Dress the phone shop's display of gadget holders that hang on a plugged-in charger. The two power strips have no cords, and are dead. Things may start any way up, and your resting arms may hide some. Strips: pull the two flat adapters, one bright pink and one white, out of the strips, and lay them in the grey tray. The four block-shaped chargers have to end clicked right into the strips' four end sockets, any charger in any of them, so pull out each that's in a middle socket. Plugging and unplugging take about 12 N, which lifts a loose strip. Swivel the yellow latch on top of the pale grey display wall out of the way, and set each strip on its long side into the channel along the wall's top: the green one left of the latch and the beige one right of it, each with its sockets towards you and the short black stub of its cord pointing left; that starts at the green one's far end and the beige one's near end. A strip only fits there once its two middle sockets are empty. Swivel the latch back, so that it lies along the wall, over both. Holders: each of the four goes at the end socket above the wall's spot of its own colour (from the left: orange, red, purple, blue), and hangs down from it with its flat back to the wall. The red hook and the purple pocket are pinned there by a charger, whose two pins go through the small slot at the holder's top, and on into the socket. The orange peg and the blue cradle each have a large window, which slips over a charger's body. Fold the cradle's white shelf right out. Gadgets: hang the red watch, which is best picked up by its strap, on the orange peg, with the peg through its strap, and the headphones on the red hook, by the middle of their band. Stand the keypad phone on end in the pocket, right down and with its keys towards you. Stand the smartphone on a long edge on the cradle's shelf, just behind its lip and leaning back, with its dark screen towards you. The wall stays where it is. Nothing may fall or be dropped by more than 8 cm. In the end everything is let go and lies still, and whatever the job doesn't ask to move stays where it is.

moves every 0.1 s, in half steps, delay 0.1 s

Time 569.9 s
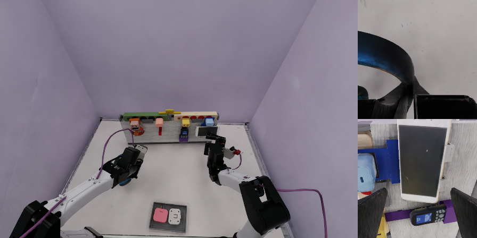C546 R545673384523517596506598481083 L447694343507578562594516469004

R483468454506490446500 L566436582563474477497
R482470457506488443500 L568438581561474478497
R480470458505488441500 L567442579560474479497
R478468457507488440500 L566440578560474479497
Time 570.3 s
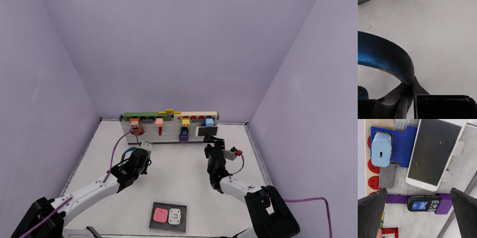C546 R544667377521508597528595486083 L458689351508562578597514478004

R478466457506488439500 L565434576561474478497
R478466457506486439500 L564428574562474476497
R479470456506486439500 L565420573563474473497
R478472457506486439500 L568414574565474472497
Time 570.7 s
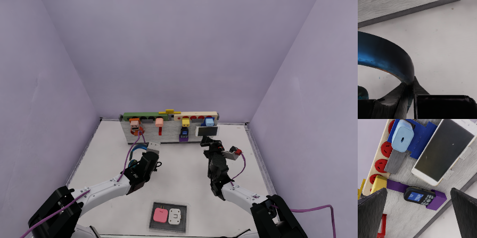C546 R542662370517499599552585492083 L468687357506547588598514486004

R472474456505484437500 L568406574565476469497
R469476458503484438500 L571396575567476468497
R469476458502482436500 L567392572567478468497
R469478458502482436500 L561394569565478469497
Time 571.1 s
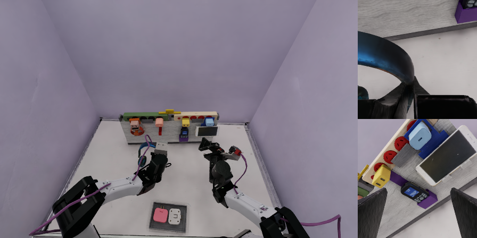C546 R541655364512490599572569498083 L479685365503528596599509494004

R469484458501480435500 L549404564557480471497
R466494457499480434500 L536414562550482474497
R464500458498480432500 L523424560541484479497
R463504459496482433500 L515432558535486480497
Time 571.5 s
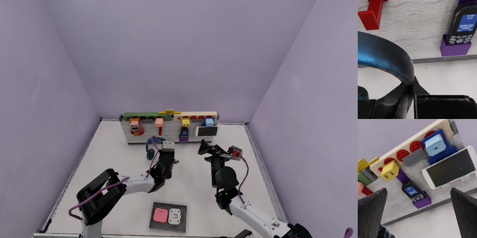C546 R540647357504482598587550506083 L488681374499510600600503501004

R468516472494484446500 L506442543528490484497
R470520476492486449500 L500450537523492487497
R472524479491486452500 L492456535518492487497
R469524479489486453500 L491458537516494488497
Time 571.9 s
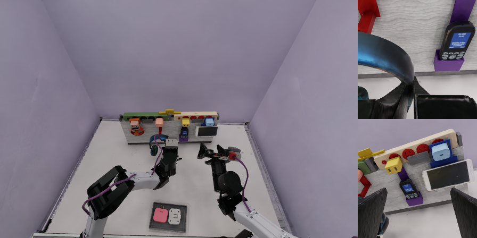C546 R538643352496478598595530511083 L491679378497503600600500503004

R469522483491486461500 L490462531516494488497
R471524486492488466500 L493464527515496489497
R472526488491488468500 L496466525515496489497
R471522486491488468500 L499464526516498491497
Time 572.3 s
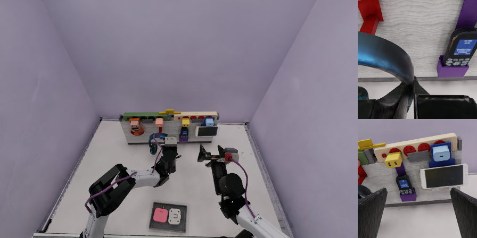C546 R537642349491479597598517513083 L490679381495503600600500505004

R473518485493488472500 L499464526516498491497
R474516487494488473500 L496464525516498491497
R473516490492488474500 L498464524515498489497
R474520494492488479500 L500460521515500489497
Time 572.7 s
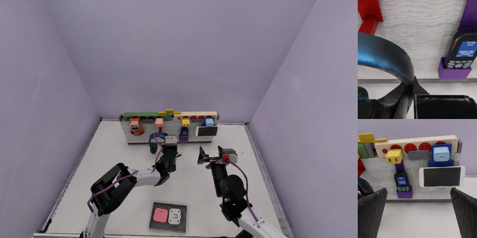C546 R537641347487479597599508514083 L489680383494503600600500506004

R475520496493490483500 L501458518515500489497
R475518501493490488500 L502460515515500489497
R477518500491490489500 L502462515515500489497
R477518500492490491500 L502462515515500489497
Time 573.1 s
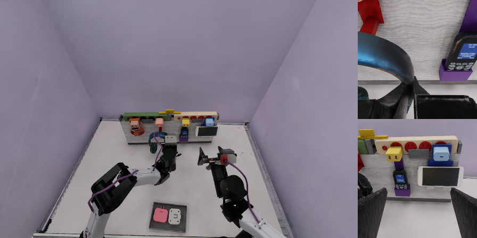C546 R536642347486480597599504515083 L489679384494502600600499506004

R478518501492492491500 L501464513514500492497
R479512500494492494500 L501472509510500494497
R485506502495494496500 L502480503507502496497
R490502503 L503490501
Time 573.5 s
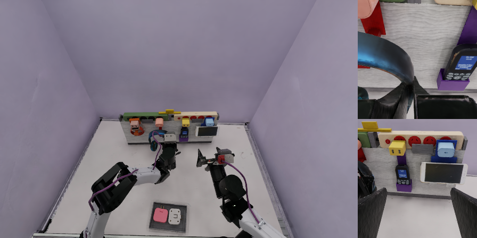C546 R534644346482484597598501518083 L489676385493498600600496507004

R496496505 L503496501
R498490504
R501486502
R503486501
